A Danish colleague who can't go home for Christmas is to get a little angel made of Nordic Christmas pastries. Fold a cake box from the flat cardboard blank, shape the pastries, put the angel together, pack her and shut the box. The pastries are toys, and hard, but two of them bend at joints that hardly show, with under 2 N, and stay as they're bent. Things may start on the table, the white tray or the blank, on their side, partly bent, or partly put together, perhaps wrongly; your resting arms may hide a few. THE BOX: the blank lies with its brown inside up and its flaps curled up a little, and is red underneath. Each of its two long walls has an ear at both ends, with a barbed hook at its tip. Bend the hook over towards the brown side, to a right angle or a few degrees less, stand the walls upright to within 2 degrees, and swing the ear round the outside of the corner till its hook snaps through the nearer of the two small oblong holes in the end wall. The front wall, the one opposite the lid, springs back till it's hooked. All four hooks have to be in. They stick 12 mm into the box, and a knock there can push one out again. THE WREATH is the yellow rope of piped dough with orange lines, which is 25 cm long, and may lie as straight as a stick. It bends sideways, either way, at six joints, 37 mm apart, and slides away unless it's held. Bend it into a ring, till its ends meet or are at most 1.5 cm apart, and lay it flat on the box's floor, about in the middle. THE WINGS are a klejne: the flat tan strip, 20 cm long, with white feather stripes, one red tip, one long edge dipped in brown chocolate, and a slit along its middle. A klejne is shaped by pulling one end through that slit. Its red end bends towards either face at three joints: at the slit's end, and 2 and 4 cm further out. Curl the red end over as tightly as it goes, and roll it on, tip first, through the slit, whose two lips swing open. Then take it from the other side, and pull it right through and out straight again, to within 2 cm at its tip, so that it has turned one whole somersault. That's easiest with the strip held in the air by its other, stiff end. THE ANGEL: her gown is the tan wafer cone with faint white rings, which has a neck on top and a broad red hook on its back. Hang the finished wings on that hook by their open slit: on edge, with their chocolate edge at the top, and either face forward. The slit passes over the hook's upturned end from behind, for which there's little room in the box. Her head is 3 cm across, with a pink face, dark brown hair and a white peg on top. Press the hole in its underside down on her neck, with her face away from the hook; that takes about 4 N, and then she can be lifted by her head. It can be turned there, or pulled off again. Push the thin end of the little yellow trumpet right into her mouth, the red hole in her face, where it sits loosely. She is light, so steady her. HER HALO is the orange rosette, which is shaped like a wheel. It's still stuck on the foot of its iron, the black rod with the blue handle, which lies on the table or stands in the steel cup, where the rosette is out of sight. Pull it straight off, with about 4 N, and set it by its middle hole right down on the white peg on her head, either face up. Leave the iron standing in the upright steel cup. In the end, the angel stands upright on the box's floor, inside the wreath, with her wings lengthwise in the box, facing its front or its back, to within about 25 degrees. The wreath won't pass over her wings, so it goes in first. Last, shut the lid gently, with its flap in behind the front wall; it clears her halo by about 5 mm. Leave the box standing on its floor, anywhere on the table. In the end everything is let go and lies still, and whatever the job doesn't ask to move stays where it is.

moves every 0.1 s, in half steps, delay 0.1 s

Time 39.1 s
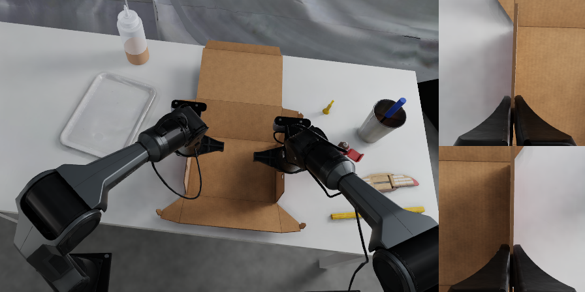C565 R549696331503598522600499492003 L490698339498598521600504493003

R479494472504506502500 L487486491506506497498
R480494474504506500498 L487486491506506497498
R482494478504506500498 L490486495506504497498
R486494481 L492486497506504497498
R491494487 L494488501506502497498
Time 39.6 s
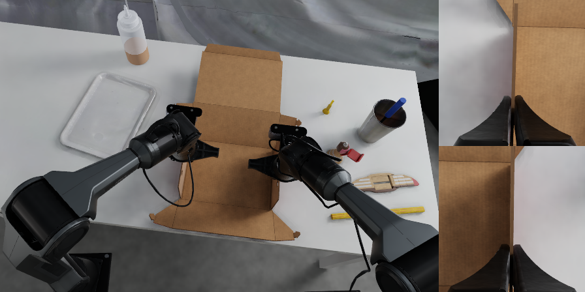C565 R546696326504597522599499489002 L487698336498598521599504490003

R491494489 L496488500504502498498
R491494487502504500498 L496488500504502498498
R489494485 L494488499504504498498
R489494485 L492488499506502497498
R491494489 L496488502506502495498
